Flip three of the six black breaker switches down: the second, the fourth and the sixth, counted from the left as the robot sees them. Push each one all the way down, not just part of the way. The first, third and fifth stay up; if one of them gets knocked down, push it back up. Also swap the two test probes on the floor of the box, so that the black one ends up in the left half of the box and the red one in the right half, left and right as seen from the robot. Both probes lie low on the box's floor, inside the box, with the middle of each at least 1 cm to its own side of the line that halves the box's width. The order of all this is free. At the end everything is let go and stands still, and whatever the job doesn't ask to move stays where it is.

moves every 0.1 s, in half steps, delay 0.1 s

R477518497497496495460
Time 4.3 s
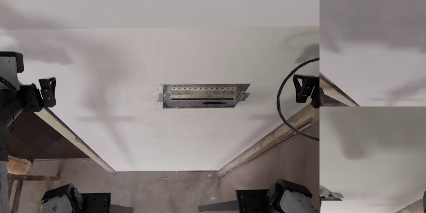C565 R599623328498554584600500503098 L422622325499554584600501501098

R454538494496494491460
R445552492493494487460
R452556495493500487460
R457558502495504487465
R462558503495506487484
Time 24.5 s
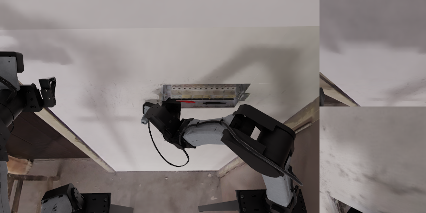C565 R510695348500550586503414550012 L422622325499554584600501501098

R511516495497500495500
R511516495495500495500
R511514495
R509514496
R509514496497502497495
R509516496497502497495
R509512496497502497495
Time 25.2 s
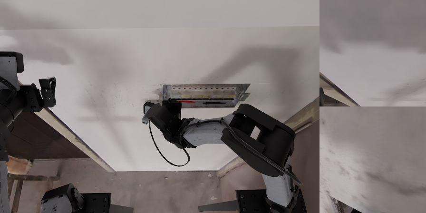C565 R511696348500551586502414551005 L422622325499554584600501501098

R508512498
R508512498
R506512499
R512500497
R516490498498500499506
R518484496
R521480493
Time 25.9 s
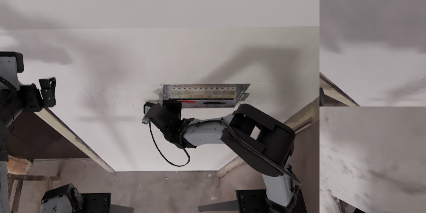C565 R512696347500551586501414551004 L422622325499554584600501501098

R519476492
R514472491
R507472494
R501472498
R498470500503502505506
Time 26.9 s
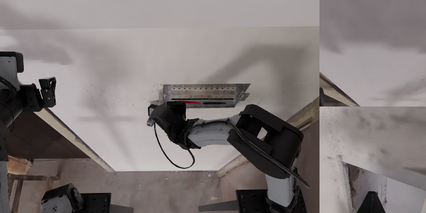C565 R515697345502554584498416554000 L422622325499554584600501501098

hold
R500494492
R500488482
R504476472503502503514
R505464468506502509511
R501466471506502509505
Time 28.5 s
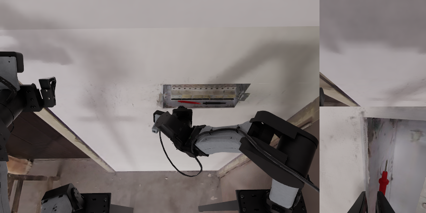C565 R520695338502555584498416555011 L422622325499554584600501501098

R489476505508502506500
R493484506505502505500
R495490505
R495492503
R495492503
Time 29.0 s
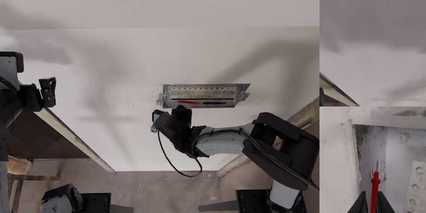C565 R519693338502553585500415553011 L422622325499554584600501501098

R495494503
R495494503
R497496503
hold
hold
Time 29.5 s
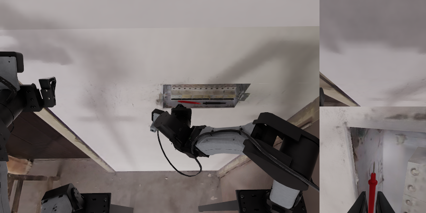C565 R519692338501552585501415552011 L422622325499554584600501501098

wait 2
R502502516
R503504530496502501500
R502510528
R507522521493500497500
R509538510492498494500
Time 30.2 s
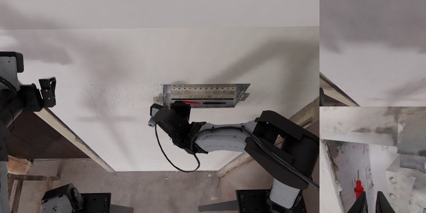C565 R517689342501550586506414550011 L422622325499554584600501501098

R508546506492496492500
R510556506491496490500
R511560504491496490500
R513556501489498490500
R515554501489498488500
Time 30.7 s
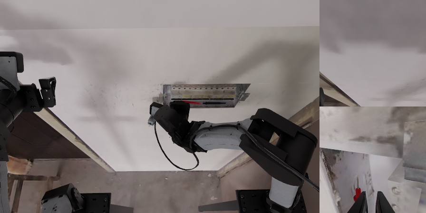C565 R516691344500550587506413549011 L422622325499554584600501501098

R515552503489498490500
R514548505489498490500
R512544507492498492500
R510540508492498492500
R510538508492496492500
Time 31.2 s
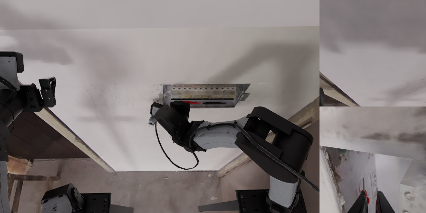C565 R517693345500550587506414550011 L422622325499554584600501501098

R511536510492496492500
R511538510492496492500
R510538506489498490500
R509538502489498490500
R508538500490498492500
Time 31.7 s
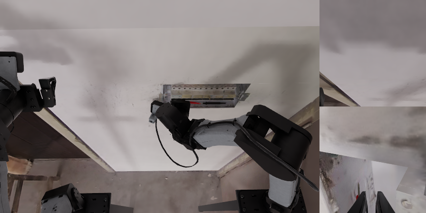C565 R517693347500550587505414550011 L422622325499554584600501501098

R508538500492498492500
R510538500492498492500
R510532498492498494500
R510524498495498495500
R505514497
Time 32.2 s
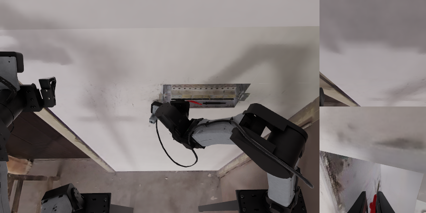C565 R517695347501552586504414552011 L422622325499554584600501501098

R505514497
R505514497
R507514496
R507512494
R507512494
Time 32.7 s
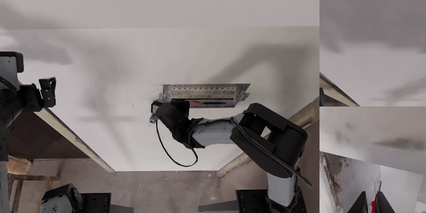C565 R518695347501552586503414552011 L422622325499554584600501501098

R507512494
R504500489
R498488484
R512480473510498498489
R522470462525498500490
R537464467529498501500
R541462474526498498500
R541466484522500497500
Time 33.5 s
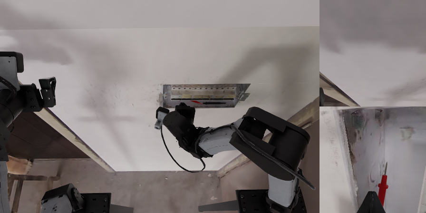C565 R523696343498543590504410543000 L422622325499554584600501501098

R527468492516500496500
R521470495513502495500
R522470497512502497500
R523470501512502499500
R523472503513504501500
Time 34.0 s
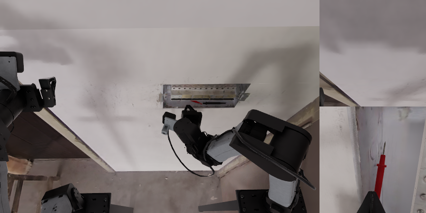C565 R528695341497538593501407538000 L422622325499554584600501501098

R519472504513504501500
R515472505511502502500
R515474505511502502500
R509476504509502502500
R499476504507502503500
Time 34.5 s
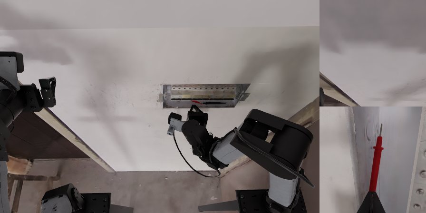C565 R533695341497534594500406534000 L422622325499554584600501501098

R495476505507502504500
R493476506507502504500
R493476506507502504500
R495476505507502504500
R495478505505502505500
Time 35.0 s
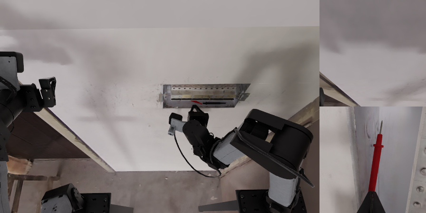C565 R533694341497534594500406534000 L422622325499554584600501501098

R495480503505502505500
R497480503505502505500
R497482505505502505500
R497482505505502503500
R497488503
R497492503
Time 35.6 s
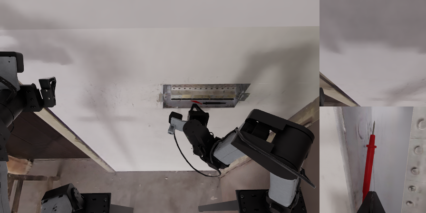C565 R533692341498532595502405532000 L422622325499554584600501501098

R497496503
R497496503
R496498501
hold
hold
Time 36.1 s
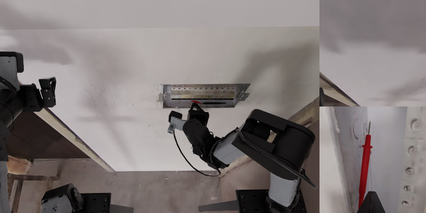C565 R532692341498531595502405531000 L422622325499554584600501501098

hold
R494502512509498502500
R489504523517496502500
R493522532513496495500
R505542538502498483500
R505536540498498484500
R498530537498494490500
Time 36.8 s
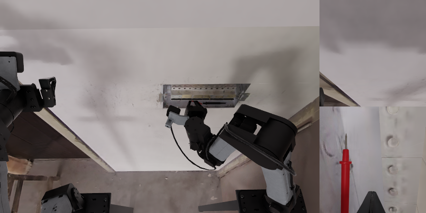C565 R531689349498519598506402520000 L422622325499554584600501501098

R495534522492492494500
R496534511489494496500
R495536503487494499500
R496538501486496501500
R495532495488496503500
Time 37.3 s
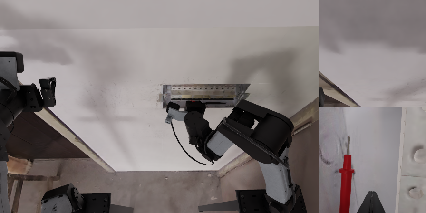C565 R531693352498523597502403523000 L422622325499554584600501501098

R493526489493496504500
R492522485495496503500
R492522481494496501500
R493522479494496499500
R492522475494496499500
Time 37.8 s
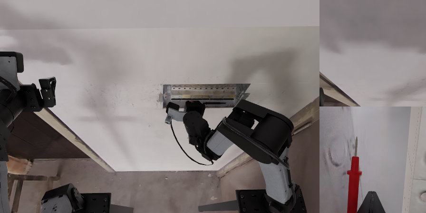C565 R530693351497524597504403524000 L422622325499554584600501501098

R494522475494498499500
R498520474
R500520473
R502518473
R505510476
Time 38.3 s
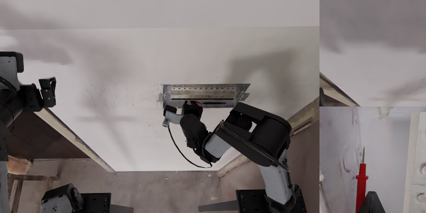C565 R527694348496525597504403525000 L422622325499554584600501501098

R506500482
R507490484
R505486486494500501500
R505496478492500500500
R504504474492500502500
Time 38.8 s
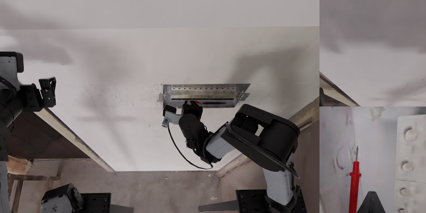C565 R527690347497527596503404527000 L422622325499554584600501501098

R505510468492500502500
R507514468492500500500
R507512470492500502500
R508510473492500502500
R508512480494500501500
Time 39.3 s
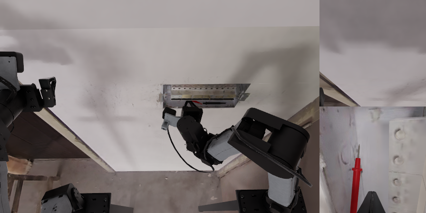C565 R527690344496530595504405530000 L422622325499554584600501501098

R509512484
R509514486
R509516486
R507514486
R507514486
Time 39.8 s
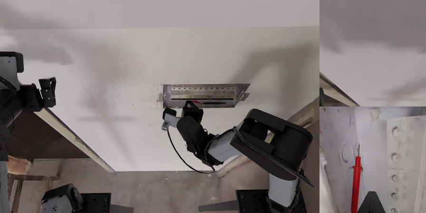C565 R527690343496530595505405530000 L422622325499554584600501501098

R506510488
R503508495
R501504498
hold
hold
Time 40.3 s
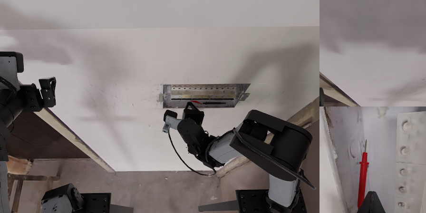C565 R528691342496531595505405531000 L422622325499554584600501501098

R512506509507502496500
R525510519518504496500
R525520535516504490500
R526540541505502478500
R519530537501502479500
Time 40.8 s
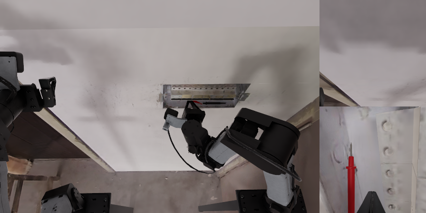C565 R530691345497522598508403522000 L422622325499554584600501501098

R502514536501498487500
R492510535501496494500
R492512535499494496500
R492520527495494497500
R492526518493494497500
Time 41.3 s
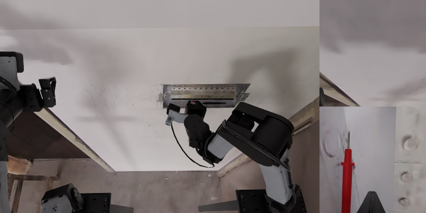C565 R531691350499521598505402521000 L422622325499554584600501501098

R491530512489496498500
R493532512490496500500
R493528512492496502500
R491524514497498503500
R493524514
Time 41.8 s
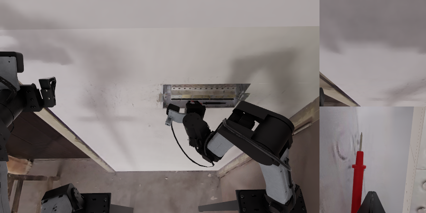C565 R531694350498525597503403525000 L422622325499554584600501501098

R494522512
R496518511
R496518511
R496518511
R496518511
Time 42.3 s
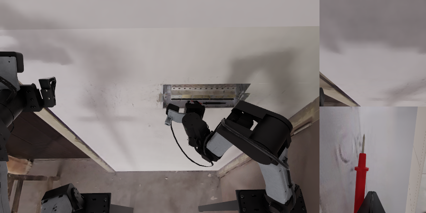C565 R530694351499525597504403525000 L422622325499554584600501501098

R497518507
R498518500496496499500
R497516497495496497500
R497516495495494497500
R497514495495494497500
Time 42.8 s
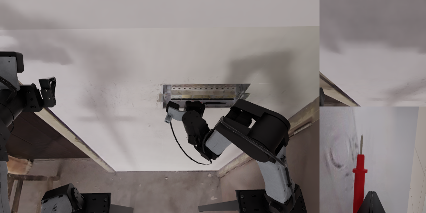C565 R531694352500524597505403524000 L422622325499554584600501501098

R497514495495494497500
R493514489495494497500
R492514485495494497500
R491514479495496497500
R491514478495496497500
R490514474495496497500
R489514470495496495500
R488514468495496495500
